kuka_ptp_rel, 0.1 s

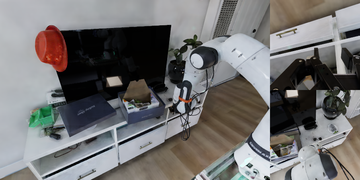R joints 7 61 -18 -114 -14 187 34, 557 -120 445, 16 -21 -96, 34 93 -14, 45. Camera -40 615 1229, 74 -40 -53, -47 -88 1

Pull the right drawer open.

PTP_REL {A1 0.07, A2 1.71, A3 -0.08, A4 1.65, A5 0.46, A6 0.17, A7 0.21}
GRIP(45.0)
